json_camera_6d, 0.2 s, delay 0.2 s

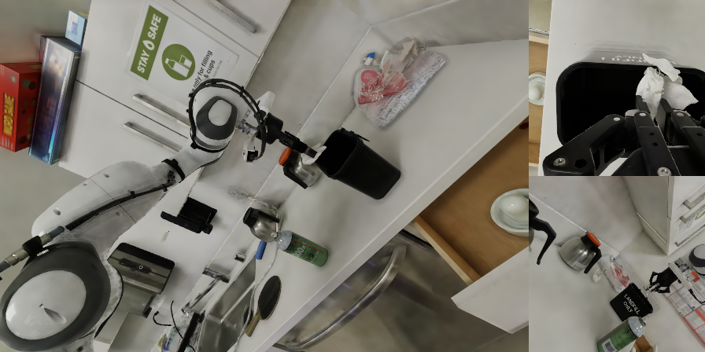R 133 -68 652, 87 44 24, -11 -30 95, 14. Camera 454, -86 -46 -23
{"arm": {"position": [0.133, -0.068, 0.652], "rotation": [-0.489, 0.846, 0.211, -0.109, -0.299, 0.948], "gripper": 0.014}}

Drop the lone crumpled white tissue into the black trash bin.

{"arm": {"position": [0.142, -0.089, 0.640], "rotation": [-0.496, 0.837, 0.229, -0.091, -0.312, 0.946], "gripper": 0.000}}
